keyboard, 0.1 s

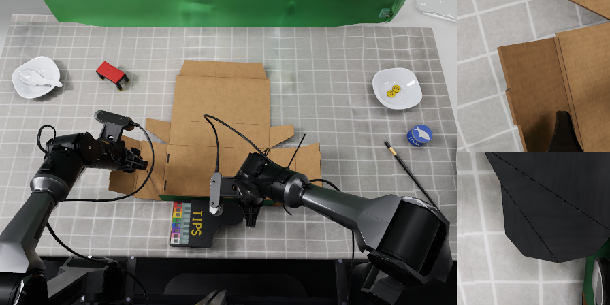R 36 801 168, 0 100 0, 4 0 100, 3. L -245 768 262, 18 95 25, 94 -9 -32, 33. Camera 856, -2 94 34, 100 2 0

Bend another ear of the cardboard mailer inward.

R> x3 L> a2 r2 w11 q2 l4
